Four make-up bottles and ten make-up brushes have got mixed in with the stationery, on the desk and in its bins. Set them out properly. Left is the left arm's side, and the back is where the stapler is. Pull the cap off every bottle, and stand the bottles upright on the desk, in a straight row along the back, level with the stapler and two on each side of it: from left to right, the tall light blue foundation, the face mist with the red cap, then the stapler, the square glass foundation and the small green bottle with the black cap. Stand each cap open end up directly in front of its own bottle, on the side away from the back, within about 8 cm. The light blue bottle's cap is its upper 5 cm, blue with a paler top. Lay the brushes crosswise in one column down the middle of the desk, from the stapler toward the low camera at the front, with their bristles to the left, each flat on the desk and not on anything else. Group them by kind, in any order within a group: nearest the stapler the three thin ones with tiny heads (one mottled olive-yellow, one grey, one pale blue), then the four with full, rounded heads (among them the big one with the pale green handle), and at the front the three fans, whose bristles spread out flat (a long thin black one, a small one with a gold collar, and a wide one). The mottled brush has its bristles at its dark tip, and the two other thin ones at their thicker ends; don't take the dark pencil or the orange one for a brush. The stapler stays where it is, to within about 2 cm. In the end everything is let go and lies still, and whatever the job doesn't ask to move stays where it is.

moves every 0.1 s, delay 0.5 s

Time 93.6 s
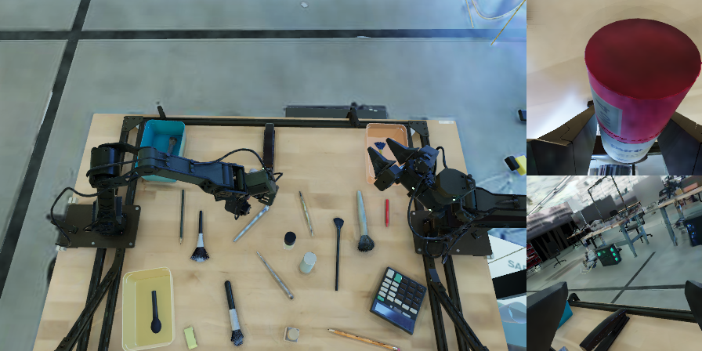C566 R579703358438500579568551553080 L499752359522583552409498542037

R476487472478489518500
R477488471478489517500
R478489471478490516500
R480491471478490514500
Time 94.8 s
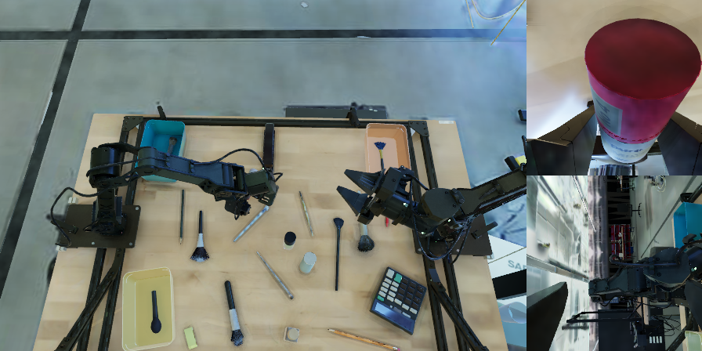C566 R550690325412499547495600492080 L499752359522583552409498542037

R496499490493497503500
R498498494496498502500
R499499497
hold
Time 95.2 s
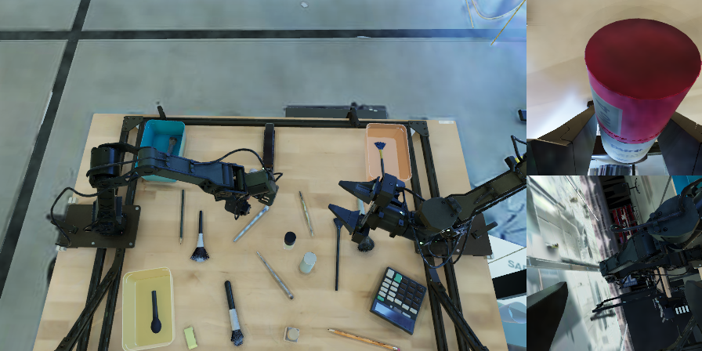C566 R545687316408498539486594470080 L499752359522583552409498542037

hold
hold
hold
L503499499498499497490
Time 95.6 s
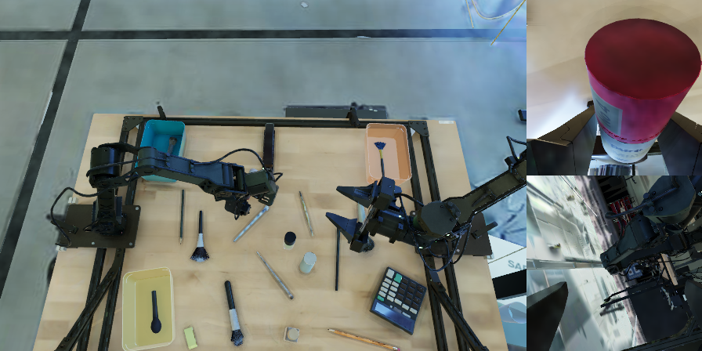C566 R544687313407498537483591463080 L499752359522583552409498542037

L512495496495498491490
L524490491491495482490
L537483486487493474490
L546475482482493468490
L552465477477494464490
L554454474474496461490
L551445470471499461490
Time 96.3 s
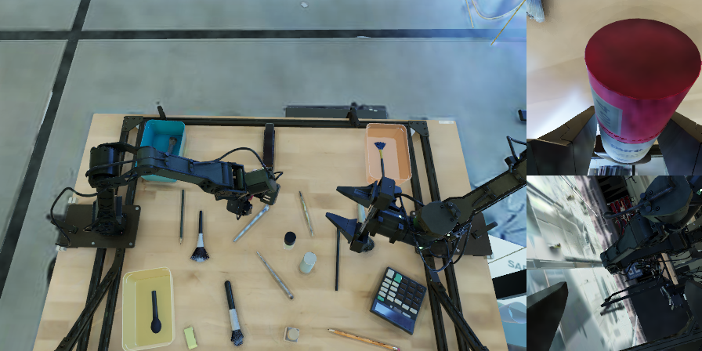C566 R544687312407498537483591462080 L502751358527583548408507540037

L546435468470502462490
L538428467470506464490
L527428467472509468490
L517431469475511472490
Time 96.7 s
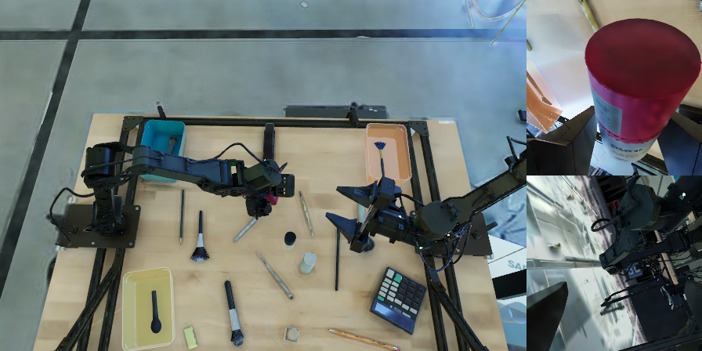C566 R544687312407498536483591462080 L520741350559575530419554522037

L509438472479512476490
L503449476483512481490
L499461482488510487490
L498477489493506493490
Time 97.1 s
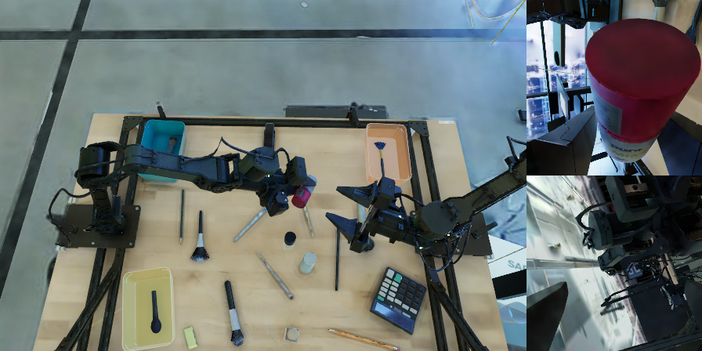C566 R544687312407498536483591462080 L537717337590544502456590491037

L499491496497502497490
hold
hold
hold
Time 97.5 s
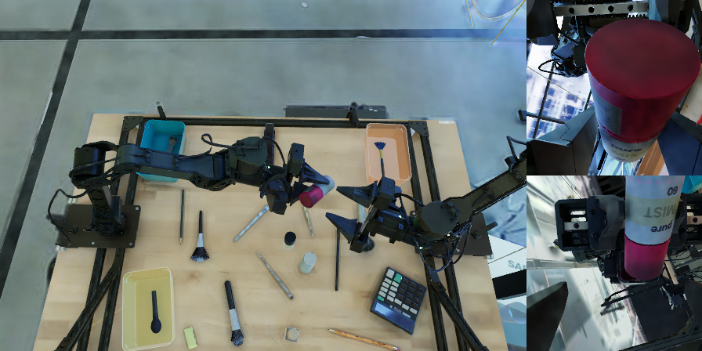C566 R544687312407498536483591462080 L541694327597512480482593469037

hold
hold
hold
R494500502500500499483
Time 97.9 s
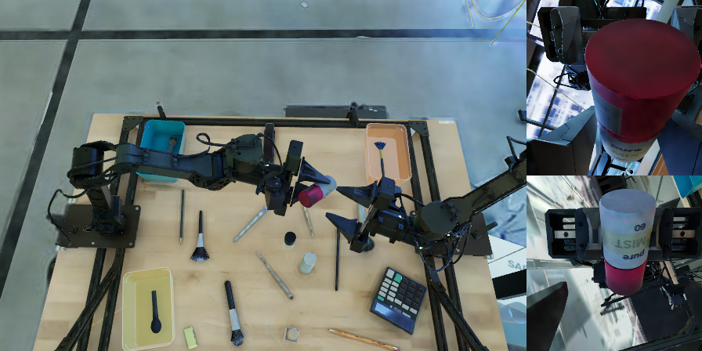C566 R544687312407498536483591462080 L541690325597507476485592465037

R489500504501500499483
R486499504501500499489
R491499502
R490499503
R488499504
R486499505
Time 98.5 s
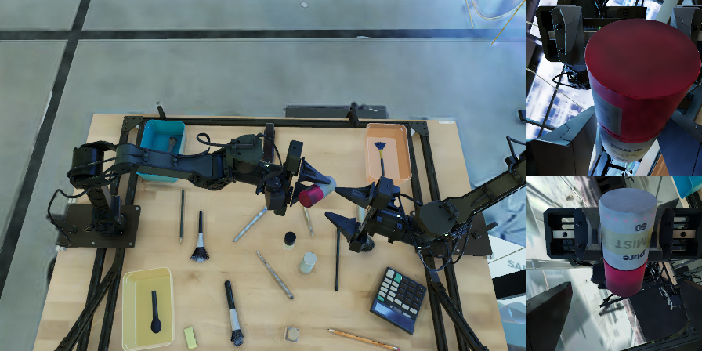C566 R542687313407499536484591462069 L541690325597507476485592465037

R487499504
R488500504
R493500503
R495499501
